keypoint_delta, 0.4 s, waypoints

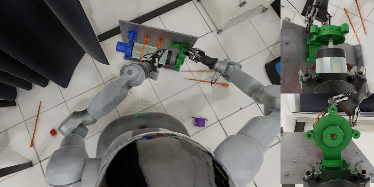R 239 948 430, -88 0 48, 0 -100 -1, 54. L 129 948 382, 53 64 55, -16 72 -68, 81. Camera 1268, 0 98 18, 100 0 0

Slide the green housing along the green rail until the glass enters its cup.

R492500502499459498500540499 L500499500507471529493530473
